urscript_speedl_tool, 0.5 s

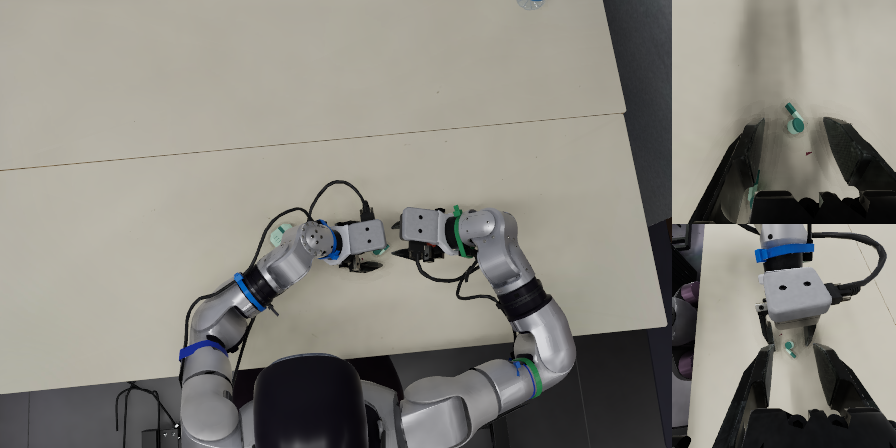R 103 981 183, -71 71 2, 4 2 100, 35. L 73 1073 186, 70 71 5, 9 -2 -100, 53. Camera 1089, 0 98 21, 100 0 0

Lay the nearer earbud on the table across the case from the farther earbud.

speedl(in_tool([0.000, 0.000, -0.001, 0.00, 0.00, 0.00]), a=5) # right
rq_move(143) # right
speedl(in_tool([0.000, 0.000, 0.000, 0.00, 0.00, 0.00]), a=5) # left
rq_move(94) # left
